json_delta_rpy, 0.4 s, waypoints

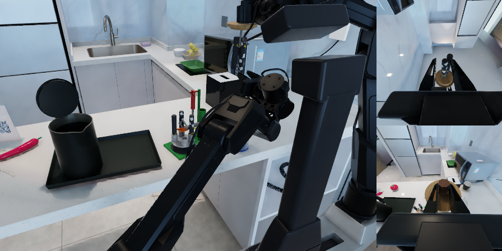R 370 -118 462, 98 -7 -18, -7 -100 0, 22. L 349 -132 294, 98 1 21, -2 100 2, 34. Camera -278 333 533, 80 -34 -49, -39 -92 0

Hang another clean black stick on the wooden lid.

{"right": {"position": {"x": 0.1, "y": 0.0, "z": -0.1}, "rotation": {"roll": -0.1, "pitch": 0.0, "yaw": 0.0}, "grip": 0.00}, "left": {"position": {"x": 15.3, "y": 4.4, "z": 15.8}, "rotation": {"roll": -1.9, "pitch": -0.4, "yaw": 0.0}, "grip": 0.25}}
